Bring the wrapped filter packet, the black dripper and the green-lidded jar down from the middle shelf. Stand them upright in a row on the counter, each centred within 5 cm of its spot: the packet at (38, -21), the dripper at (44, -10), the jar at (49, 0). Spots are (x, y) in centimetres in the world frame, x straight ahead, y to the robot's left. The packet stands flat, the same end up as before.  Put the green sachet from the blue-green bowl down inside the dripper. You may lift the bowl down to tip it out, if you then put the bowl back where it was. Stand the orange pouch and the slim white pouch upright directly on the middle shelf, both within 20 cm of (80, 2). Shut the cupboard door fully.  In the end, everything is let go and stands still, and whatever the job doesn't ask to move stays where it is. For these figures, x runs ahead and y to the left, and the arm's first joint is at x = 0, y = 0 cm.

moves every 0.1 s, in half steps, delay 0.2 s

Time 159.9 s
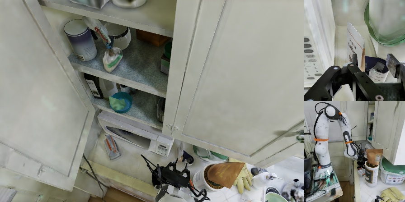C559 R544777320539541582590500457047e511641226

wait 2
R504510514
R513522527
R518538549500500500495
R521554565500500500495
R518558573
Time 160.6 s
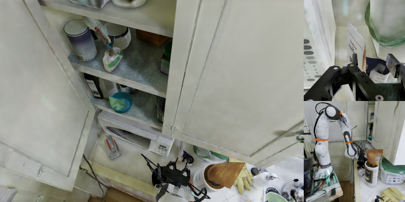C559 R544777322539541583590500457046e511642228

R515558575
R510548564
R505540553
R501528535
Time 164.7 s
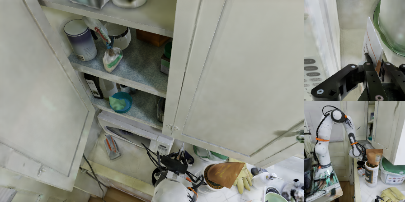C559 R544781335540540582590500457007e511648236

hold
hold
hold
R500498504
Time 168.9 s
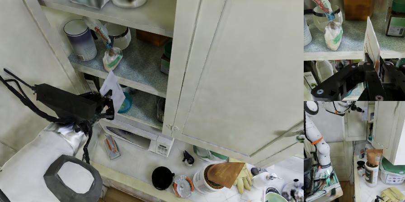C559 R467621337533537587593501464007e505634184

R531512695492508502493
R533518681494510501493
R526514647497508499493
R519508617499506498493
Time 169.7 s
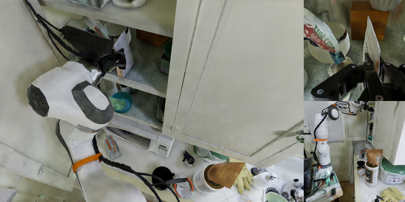C559 R473622377536541584592501460007e497641222

R503506507
R503506507
R503506507
R503506505
R502506504
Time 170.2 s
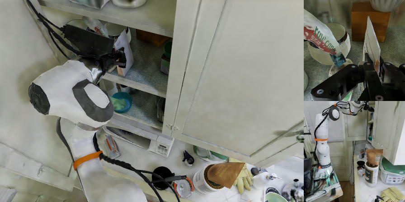C559 R473622378536541584592501460007e497641224

R501506502
R502506499
R502504499
R502504499
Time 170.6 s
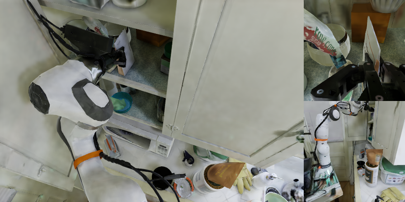C559 R473622379537540584591500459007e497642225

R502504499
R502504499498502501524
R502504499498502501524
R502504499498500501522
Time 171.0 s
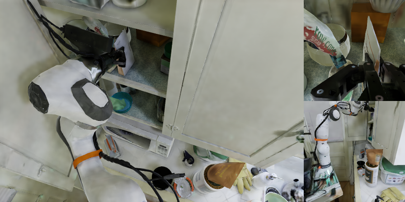C559 R473622379538540583591500459008e496642225

R497494499501498502513
R496486495
R496486495
R496488495
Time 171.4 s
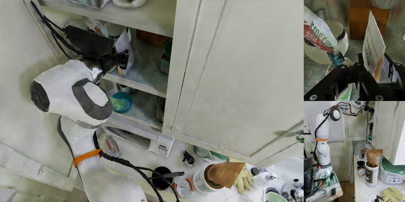C559 R474625380539542582591499458031e496642225

R496494495
R497498497
R497500497
hold
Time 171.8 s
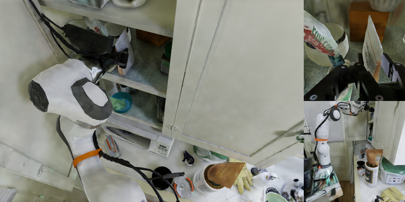C559 R474623379539541583591499458031e496642225

hold
R491500480
R485500463
R469498428
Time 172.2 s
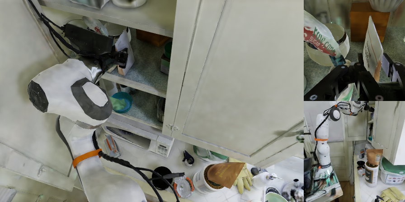C559 R473623379538541583591500458031e496642225

R456498397
R491498376
R531502368
R600508378499506498500
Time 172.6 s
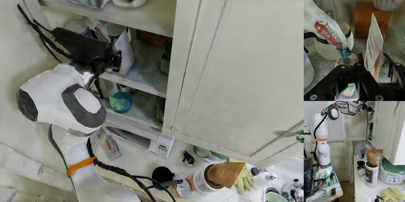C559 R468620372535541584592501461031e497640219

R648516391499508498500
R662520416503518497500
R655524435506528493500
R610526462510546489509
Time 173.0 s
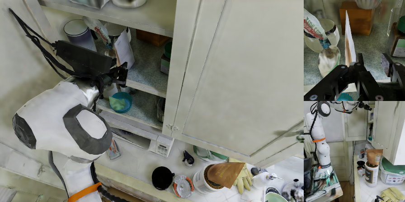C559 R479617357538540583591501458031e502635203

R575520485517560483509
R549516501520566482511
R534506515520566482500
R529492524520554486505
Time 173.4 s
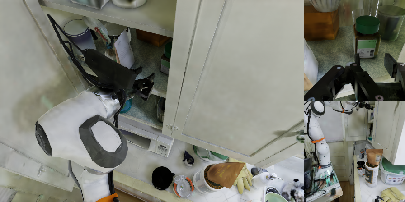C559 R497619350554536576582499442040e504634195

R526484528517544490500
R521480526515528493500
R513478518511518495500
R508478512509510496500
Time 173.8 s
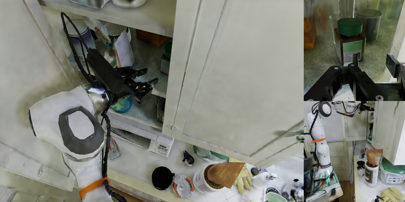C559 R501623350576526559562498421046e500635206

R505478506507508497500
R502480504507508497500
R502482504507506497500
R501488506505504497500
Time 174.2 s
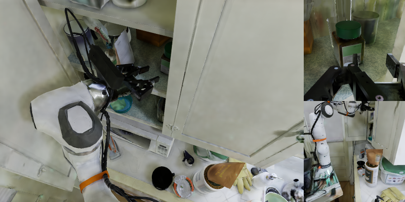C559 R502622352578525557559498419046e499636209

R502494508
R503498505
R503498503
hold
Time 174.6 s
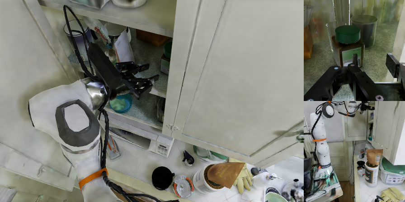C559 R502620352580523556557500418046e499637211

hold
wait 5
R506502513500502500506
R512502530500502500506
R519502555500502500513
